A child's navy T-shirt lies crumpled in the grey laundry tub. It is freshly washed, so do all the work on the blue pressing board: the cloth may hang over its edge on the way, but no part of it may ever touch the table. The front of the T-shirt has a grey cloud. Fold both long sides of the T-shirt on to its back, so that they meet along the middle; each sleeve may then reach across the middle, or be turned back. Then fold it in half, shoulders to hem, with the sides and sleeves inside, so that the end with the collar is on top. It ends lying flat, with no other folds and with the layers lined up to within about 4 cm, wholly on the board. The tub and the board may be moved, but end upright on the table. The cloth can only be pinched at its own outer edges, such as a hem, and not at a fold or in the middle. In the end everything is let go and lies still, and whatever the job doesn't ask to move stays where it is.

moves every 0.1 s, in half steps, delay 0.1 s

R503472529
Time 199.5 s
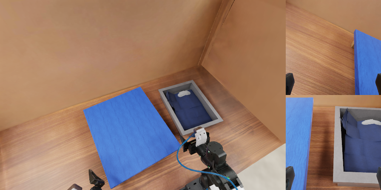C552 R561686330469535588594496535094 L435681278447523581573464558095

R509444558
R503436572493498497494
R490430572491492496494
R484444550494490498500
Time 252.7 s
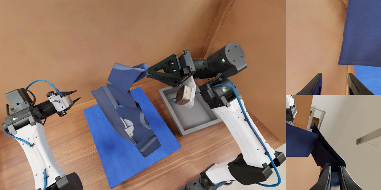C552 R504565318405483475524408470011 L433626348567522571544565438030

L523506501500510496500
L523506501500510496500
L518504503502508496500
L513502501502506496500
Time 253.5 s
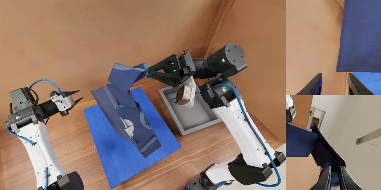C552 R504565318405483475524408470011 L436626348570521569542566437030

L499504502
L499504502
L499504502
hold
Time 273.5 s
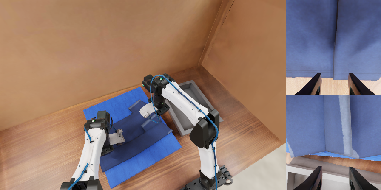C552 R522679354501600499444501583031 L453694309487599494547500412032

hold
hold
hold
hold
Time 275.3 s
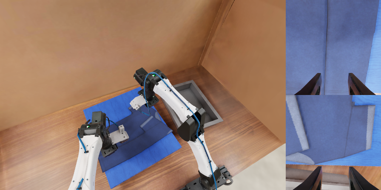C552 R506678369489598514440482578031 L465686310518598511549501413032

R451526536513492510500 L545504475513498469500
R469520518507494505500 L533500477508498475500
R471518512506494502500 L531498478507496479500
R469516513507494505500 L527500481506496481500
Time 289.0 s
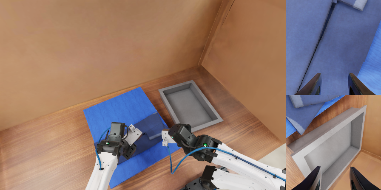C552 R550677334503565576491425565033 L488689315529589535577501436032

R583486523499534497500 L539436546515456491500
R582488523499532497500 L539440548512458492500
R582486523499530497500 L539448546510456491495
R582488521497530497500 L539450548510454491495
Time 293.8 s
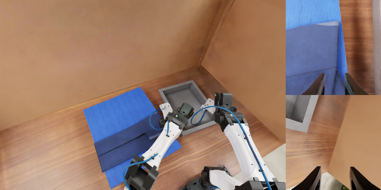C552 R610666349558565549542425551033 L530690349478582553593502537023

L498496499
hold
L498506499
L498508499
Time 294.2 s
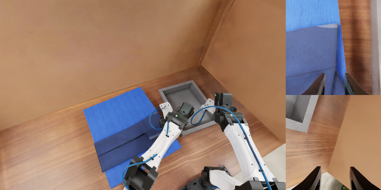C552 R610666349558565549542425551033 L530688349478581554593500537023

L498506499
L490518520498502504500
L482528538500506506500
L487528536499506508500
L479540541495506511500
L478554543495508513500
L479568537492508514500
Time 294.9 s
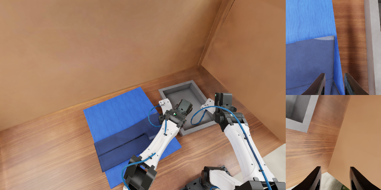C552 R610666349558565549542425551033 L529686354480579558594499534023

L481572531490506513500
L484572524491504511500
L489568521492504510500
L489562517493502508500
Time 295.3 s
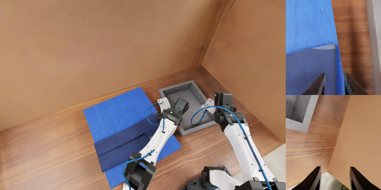C552 R610666349558565549542425551033 L528689358479578559595501532023

L487566512490502509500
L487572510488500508500
L486580507487500510500
L487580505488500508500
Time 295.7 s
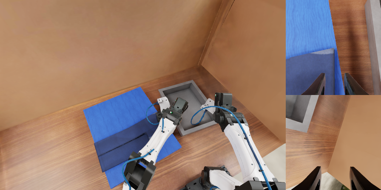C552 R610666349558565549542425551033 L527690360480578560595501531023

L487570505488500508500
L485568500487500510500
L486566498487500510500
L486566498487500510500
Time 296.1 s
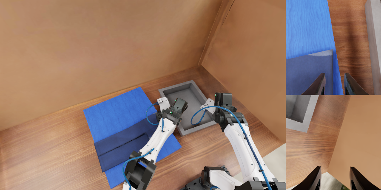C552 R610666349558565549542425551033 L528691361480577560595501531023

L486566498487500510500
L488560497488500508500
L491542496491500505500
L496518498
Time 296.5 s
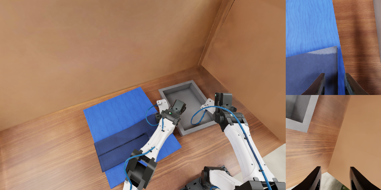C552 R610666349558565549542425551033 L526698361477579557595505531023

L499508497
L499506497
L499506497
L501506498
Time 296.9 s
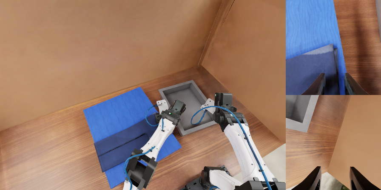C552 R610666349558565549542425551033 L526699361476579557595506531023

L502506496
L501504498
L501506498
L501504498
L501504498
L501504498
L501504498
L501504498
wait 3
L501504498500500500494
L501504498500500500494
L501504498498500499494
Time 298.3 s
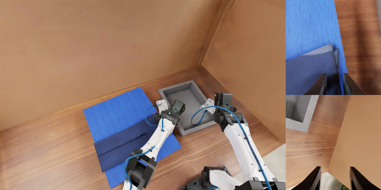C552 R610667349558565549542425551033 L525699361476579557595506531019

L503504497498502499495
L503504497
L503504497
L503504497
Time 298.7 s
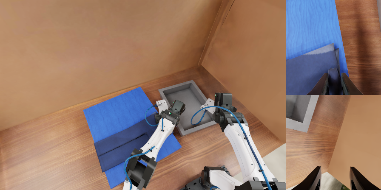C552 R610667349558565549542425551033 L525699361476579557595506532016

L503504497
L503504497498500499494
L503502497498500499494
L503502499498500499495
L504502500
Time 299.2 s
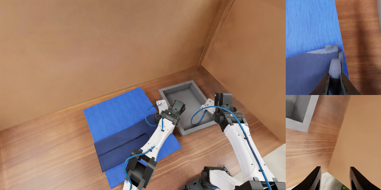C552 R610667349558565549542425551033 L525699361476579557595506531013

L504502500
L504502500
L504502500501502498487
L504502500
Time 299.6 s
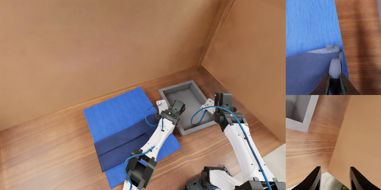C552 R610667349558565549542425551033 L525699361476579557595506531013

L503504497498500499488
L503504497498500499489
L504502502500500500489
L504502500
L504502500
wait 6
L504502500
hold
hold
hold
hold
L516472504508500486490
L529440508517500470490
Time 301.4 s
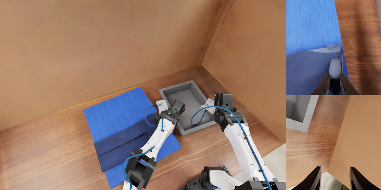C552 R610667349558565549542425551033 L525699361476579557595506531012

L536414508522502457490
L542386509528502449490
L537358504532502444490
L529330503538500444490
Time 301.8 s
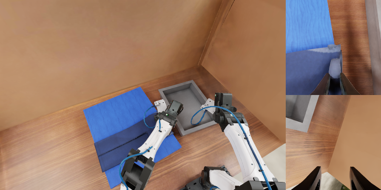C552 R610667349558565549542425551033 L527698362487579560595492531012

L517342505533496457490
L506334507535494458490
L502336505539494453490
L496330500540496449490
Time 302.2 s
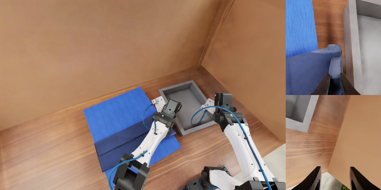C552 R610667349558565549542425551033 L531686362506573568590467528012

L494348498533496462490
L493342497534496460490
L487348490538496455490
L475350483538496449490
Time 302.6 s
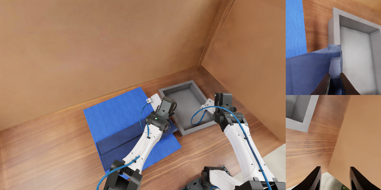C552 R610667349558565549542425551033 L530675362518563575581447525012

L459348474539494447490
L454350470540496445490
L447364461540496445490
L441380454538498444490
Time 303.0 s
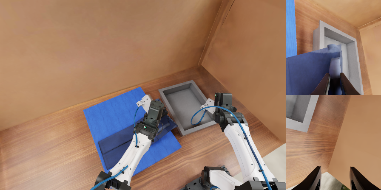C552 R610667349558565549542425551033 L523665359529545584565426517012

L434398451535498447490
L430410450534500449490
L450416458527500459490
L451422456527500461490
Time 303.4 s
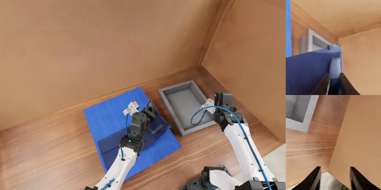C552 R610667349558565549542425551033 L511660353536526590545411507012

L447422455532502459490
L448424459530500465490
L443434459528500464490
L445438456531500461490
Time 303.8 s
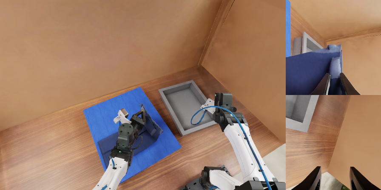C552 R610667349558565549542425551033 L501660347538511592529404499012

L446442458528500464490
L446454458526500463490
L442454457531502461490
L448462464527502466490
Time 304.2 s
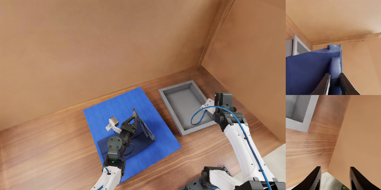C552 R610667349558565549542425551033 L491659341538492592512402487012

L450494469512502470490
L450506469508502475490
L455496473508502480490
L454500475501500483490
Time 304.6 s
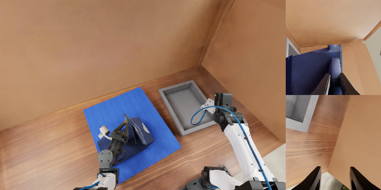C552 R610667349558565549542425551033 L481663334535482592499402482012

L451504471495500485490
L460492477500500489490
L463490479501500492490
L465490479502500494490
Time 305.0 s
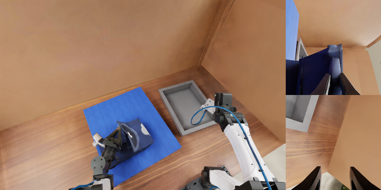C552 R610667349558565549542425551033 L473671330533489594492401491012

L474486485
L479486489505500498490
L481490492504500500490
L479496493502500501490
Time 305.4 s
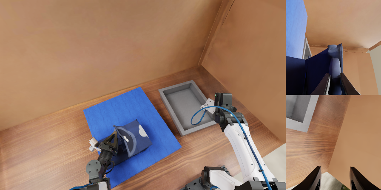C552 R610667349558565549542425551033 L469675327533493594489401496012

L486484498
L488480502506500500490
L488482502506500500490
L487484501506500500490
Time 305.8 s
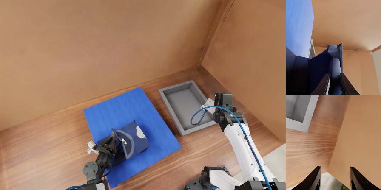C552 R610667349558565549542425551033 L466679325533497594488401501012

L488484502506498502490
L490482504507500503490
L490480504507498503490
L487482505507498503490
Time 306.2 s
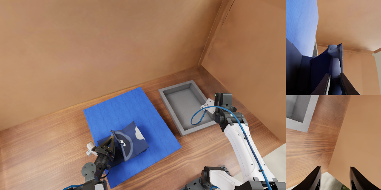C552 R610667349558565549542425551033 L464682323534500594487401504012

L491476507509498504490
L493474508509498504490
L494470508511498505490
L494468508511498505490
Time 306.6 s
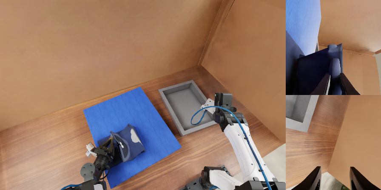C552 R610667349558565549542425551033 L464684323534501594487401506012

L494468510511498505490
L495468511511498505490
L495468511511498505490
L495468511511498505490
